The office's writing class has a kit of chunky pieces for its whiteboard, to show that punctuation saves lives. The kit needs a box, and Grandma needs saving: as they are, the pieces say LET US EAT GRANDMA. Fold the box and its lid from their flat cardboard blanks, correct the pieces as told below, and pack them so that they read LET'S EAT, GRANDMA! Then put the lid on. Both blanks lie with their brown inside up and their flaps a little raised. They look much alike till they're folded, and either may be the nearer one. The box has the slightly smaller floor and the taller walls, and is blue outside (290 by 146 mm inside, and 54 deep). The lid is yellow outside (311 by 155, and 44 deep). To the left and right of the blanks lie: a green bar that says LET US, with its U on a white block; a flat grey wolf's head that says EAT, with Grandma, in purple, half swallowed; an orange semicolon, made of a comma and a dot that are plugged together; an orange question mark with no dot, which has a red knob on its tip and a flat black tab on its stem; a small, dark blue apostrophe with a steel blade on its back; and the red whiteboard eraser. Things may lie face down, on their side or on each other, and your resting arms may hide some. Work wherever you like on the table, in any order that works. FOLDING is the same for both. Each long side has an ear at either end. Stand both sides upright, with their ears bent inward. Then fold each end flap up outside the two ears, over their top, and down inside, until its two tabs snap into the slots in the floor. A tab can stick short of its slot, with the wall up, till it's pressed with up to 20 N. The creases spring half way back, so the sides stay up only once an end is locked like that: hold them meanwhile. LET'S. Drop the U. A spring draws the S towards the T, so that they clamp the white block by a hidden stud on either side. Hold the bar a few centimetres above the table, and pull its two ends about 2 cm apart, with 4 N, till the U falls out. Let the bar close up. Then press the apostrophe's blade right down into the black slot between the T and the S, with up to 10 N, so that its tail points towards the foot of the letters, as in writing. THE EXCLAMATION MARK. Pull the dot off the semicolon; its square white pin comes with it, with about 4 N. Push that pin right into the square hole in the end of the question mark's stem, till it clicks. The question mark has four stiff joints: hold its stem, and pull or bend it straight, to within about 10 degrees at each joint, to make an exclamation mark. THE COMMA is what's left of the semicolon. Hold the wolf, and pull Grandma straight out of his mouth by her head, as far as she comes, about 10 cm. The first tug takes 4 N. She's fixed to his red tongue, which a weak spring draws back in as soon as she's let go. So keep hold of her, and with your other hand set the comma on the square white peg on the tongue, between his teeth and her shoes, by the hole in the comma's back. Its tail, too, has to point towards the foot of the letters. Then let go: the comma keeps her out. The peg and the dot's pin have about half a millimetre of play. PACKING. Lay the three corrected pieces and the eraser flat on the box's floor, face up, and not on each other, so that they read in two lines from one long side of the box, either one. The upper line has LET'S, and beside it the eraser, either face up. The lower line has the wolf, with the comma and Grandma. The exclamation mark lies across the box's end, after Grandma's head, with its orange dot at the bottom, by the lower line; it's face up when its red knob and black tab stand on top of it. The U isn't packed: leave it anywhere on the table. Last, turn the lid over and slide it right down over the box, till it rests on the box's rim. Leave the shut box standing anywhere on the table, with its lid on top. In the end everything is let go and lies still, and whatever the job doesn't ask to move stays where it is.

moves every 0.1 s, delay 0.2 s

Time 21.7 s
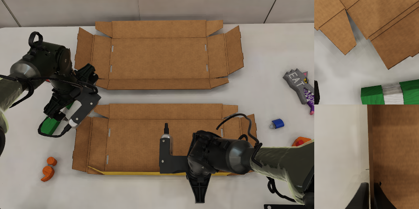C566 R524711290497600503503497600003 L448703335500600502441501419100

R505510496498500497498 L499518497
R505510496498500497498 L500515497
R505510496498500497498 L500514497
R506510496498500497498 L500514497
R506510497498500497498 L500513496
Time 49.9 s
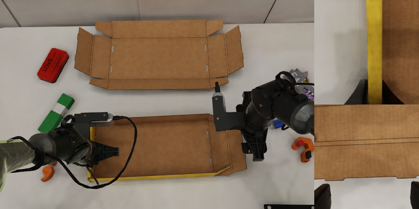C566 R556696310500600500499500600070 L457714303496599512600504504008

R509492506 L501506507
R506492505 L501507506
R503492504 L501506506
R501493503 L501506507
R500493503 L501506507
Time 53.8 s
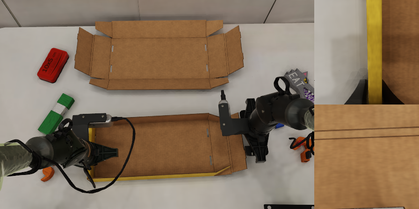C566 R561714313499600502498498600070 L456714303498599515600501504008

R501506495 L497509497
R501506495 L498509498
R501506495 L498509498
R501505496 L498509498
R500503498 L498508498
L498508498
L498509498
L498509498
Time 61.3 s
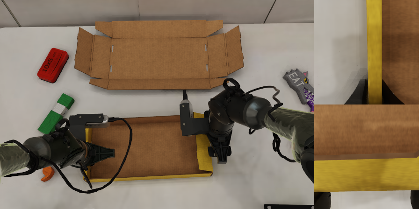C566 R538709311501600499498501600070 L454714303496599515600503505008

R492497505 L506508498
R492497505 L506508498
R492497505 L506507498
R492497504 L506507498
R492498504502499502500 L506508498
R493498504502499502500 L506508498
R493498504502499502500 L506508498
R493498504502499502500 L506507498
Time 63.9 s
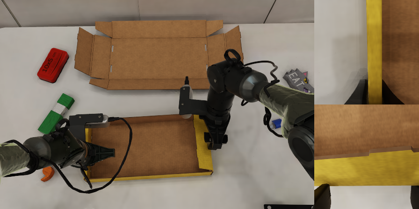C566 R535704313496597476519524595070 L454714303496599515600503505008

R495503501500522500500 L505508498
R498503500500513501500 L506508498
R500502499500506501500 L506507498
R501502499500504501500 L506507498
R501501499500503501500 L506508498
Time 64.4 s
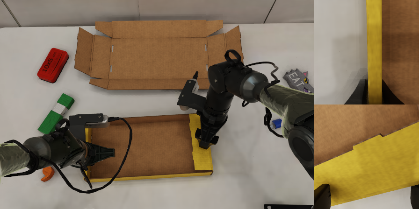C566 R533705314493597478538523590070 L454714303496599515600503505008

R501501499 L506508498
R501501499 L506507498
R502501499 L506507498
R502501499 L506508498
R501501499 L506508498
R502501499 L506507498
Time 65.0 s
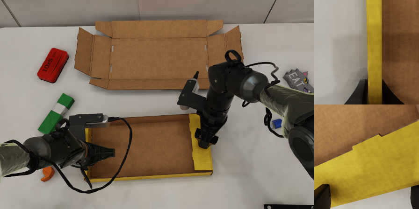C566 R533705314492597478539523589070 L454714303496599515600503505008

R502501499 L506507498
R502501499 L506508498
R501504498503506499495 L506508498
R500508497506511498495 L506508498
R500511495507518496493 L506507498
R501513493507521495495 L506507498
R502515491506524494493 L506508498
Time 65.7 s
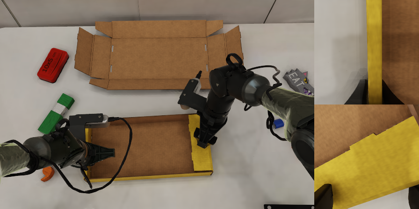C566 R532706315491599485548517586064 L454714303496599515600503505008

R504517489506525493495 L506508498
R505514489503527493490 L506507498
R506510489501529494492 L506507498
R507507489499531495489 L506508498
R508506488498531495492 L506508498
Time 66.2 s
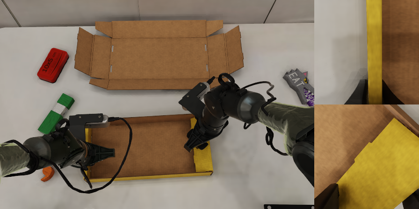C566 R530711313494600499580506559050 L454714303496599515600503505008

R509505489498532495489 L506507498
R509505489498532494492 L506507498
R509505489498532494489 L506508498
R509504489498532494492 L506508498
R509504489498522495495 L506508498
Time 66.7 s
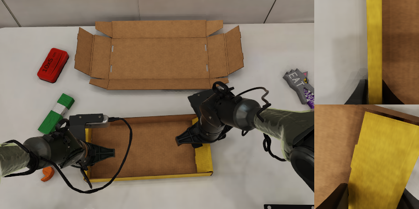C566 R530712312498600502598502518034 L454714303496599515600503505008

R508504489497511496500 L506508498
R508503490497503496500 L506507498
R509503490497501496500 L506507498
R509503490497500496500 L506508498
R509503491497500496500 L505508498
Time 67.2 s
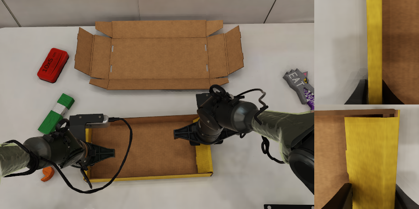C566 R530712312499600503600501504031 L454714303496599515600503505008

R509503490497500496500 L506507498
R509503490497500496500 L506507499
R509503491497500496500 L505508498
R509503490497500496500 L506508498
R509503490497500497500 L506507498
R509503491497500497500 L506507498
R509503490497500496500 L506508498
R510504490499500496489 L505508498
R511504489502500497489 L506508498
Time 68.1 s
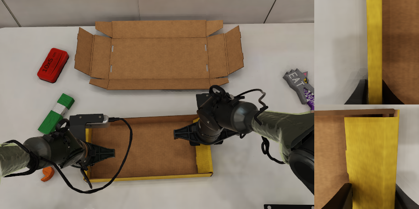C566 R530712312499600503600501504031 L454714303496599515600503505008

R510504489504500497484 L506507498
R509504489506500498488 L505507498
R508504490506500498483 L505508498
R507504490506499499486 L505508498
R504503492504499499493 L505508499
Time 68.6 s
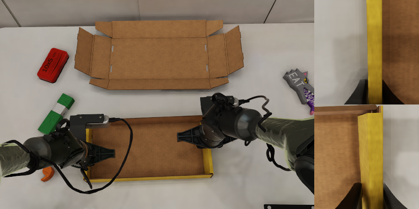C566 R533712311500599511600499501008 L454714303496599515600504503008

R503503494502498499493 L505508499
R503503495501498498493 L505507499
R503503495500498498493 L505507499
R503503495500498498493 L505508499
R503503495500497498493 L505508499
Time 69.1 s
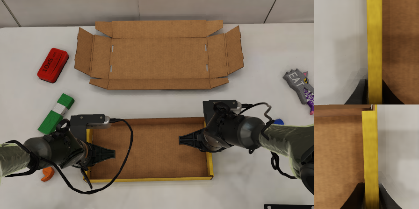C566 R534712310500599514600500500008 L454714303496599515600504502008

R503503495 L505507499
R503503495 L504507499
R503503495 L505507499
R503503495 L505508498
R503503495 L504508499
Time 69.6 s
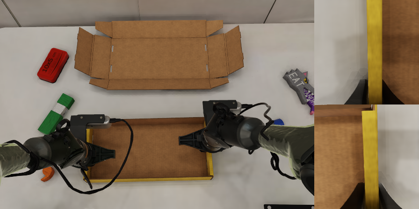C566 R534712310501599514600499500008 L454714303496599515600504502008

R503503495 L505507499
R503503495 L505507499
R503503496 L505507499
R502503496 L504507499
R502503496 L504508499
R503503496 L505508498
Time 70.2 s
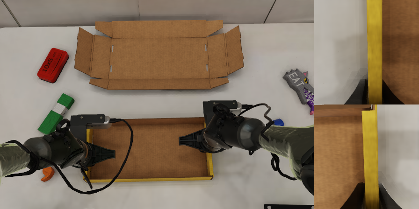C566 R534712310501599515600499500008 L454714303496599515600504502008

R502501497 L503504499
R501499498 L502501499
R502498495 L502501494
R503497492499497499493 L502500490
R505497481 L505499476
R507497473499498499493 L508499465498499500493
R509497469 L511499460
R509498469501500499493 L513499460500501499493
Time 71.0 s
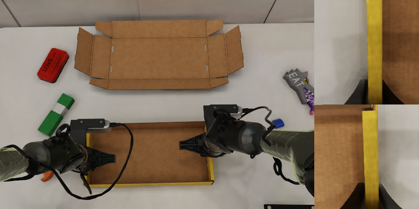C566 R534712304501599513600499501008 L455714296497599513600503503008

R508497476 L512499466
R508497476 L511499469
R508497478501502500493 L510500472501502499493
R507497479 L510500475501503499493
R505497490 L508499485501503498493
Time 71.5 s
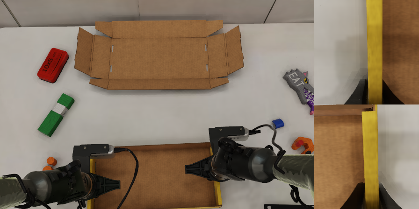C566 R538712289502599512600498502008 L459714280496599512600504504008

R505497492502502500493 L506500491501503499493
R505497493502503500493 L505501494501503499493
R505497492 L505501495
R504497495 L504501496
R504497496 L504501496
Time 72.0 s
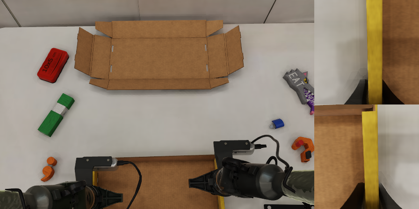C566 R539712283502599512600498500008 L460714276496599513600504502008

R503497498 L503501497
R503498498 L503502498
R503499498 L502502499
R503499498 L502501499
R503499500 L502501499
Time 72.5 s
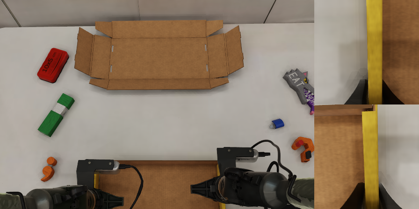C566 R540712279502599513600498497008 L461714275496599514600504499008

R502499502 L501502499
R502499503501497499493 L501502500
R502499504501497499493 L501501500500497499493
R502499504501497499493 L502501500500497498493
R502499504501497499493 L501502500500497499493
R502499504501497499493
R502499504501497499493 L501501500500497499493
R502499503501497499493 L501501500500497498493
R502499503 L501502500500497499493
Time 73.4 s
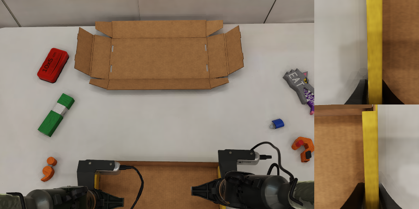C566 R540712279502599513600499496008 L461714275496599514600504498008

R502499502 L502501500
R502499502 L502501500500498498493
R502499502 L501502500
R502499502 L502501500
R502499502 L503501500500498498493
R502499502 L503501500
R502499502 L502501500
R502499502 L502501500
R502499501 L502501500
R502499501 L503501500
R502499501 L503501500
R501500501500499499523 L502501500500498498523
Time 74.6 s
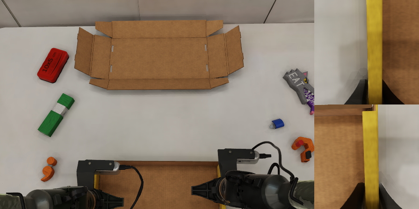C566 R540712279501599513600499497008 L461714275496599514600504499008

R501500500500499499523 L501501500499498499523
R500500500500500500516 L500500500500498499516
R500500499500504500500 L503499502
R500485499500505500500 L504483502
R501470499500506500500 L505468503500499497500
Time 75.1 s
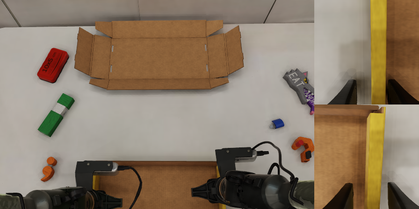C566 R540712280501599514600498505030 L459715274495599513600505500029

R502458499499507500500 L506456503
R503455497498508500500 L507452502
R503470495497508499500 L506466502
R503485495497507499500 L505481502
R503496495497507499500 L505492503
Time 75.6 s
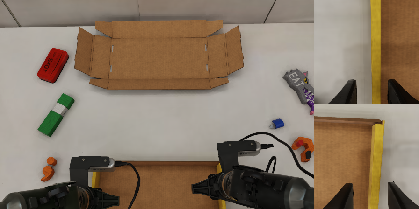C566 R539698281499599517600500505030 L459701274495599513600505499029

R501498496498507500500 L507494504501499497500
R500499496498507500500 L508494504502499496500
R500499497498507500500 L508494504502499496500
R501499497498508500500 L508494505501498496500
R501499497498508500500 L507495504501498497500
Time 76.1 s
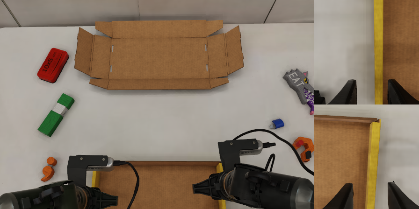C566 R539697280500599516600499506030 L459700274495599512600505499029

R501499497498508500500 L507495504501499497500
R501499497498508500500 L507495504501499497500
R501499497498508500500 L507495504501499497500
R500499498498506501500 L508495504501499497500
R500499498498506501500 L507495504501499497500
R500499498498505501500 L507495504502499497500
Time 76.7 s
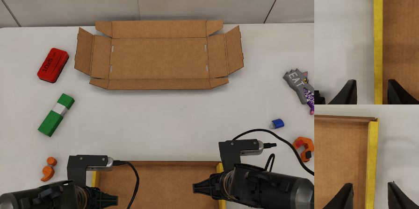C566 R540697280501599516600498505030 L459700274495599512600505499029

R499499498499505501500 L507495504501498497500
R500499498499505500500 L507495504501498497500
R500499498499505500500 L507495504501498497500
R500499499499505500500 L508495504502499497500
R486495515500492499500 L508495504502499497500
R473492532502479498500 L507495505501498497500
R466492546503469496500 L507495505501498497500
